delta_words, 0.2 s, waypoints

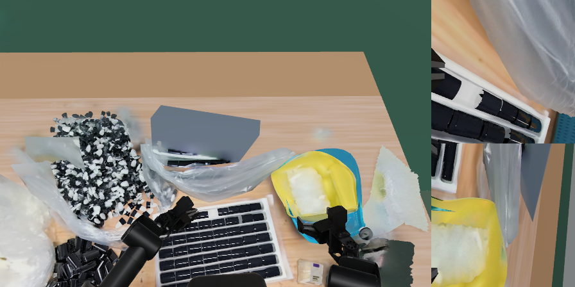R 354 998 299, -24 57 79, 96 1 29, 107. L -63 1186 349, 57 70 42, 59 0 -81, 6. Camera 1251, 2 87 50, 100 -2 0

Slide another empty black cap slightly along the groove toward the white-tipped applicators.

L left 2 down 4 near 1 tipaway 0 close 1
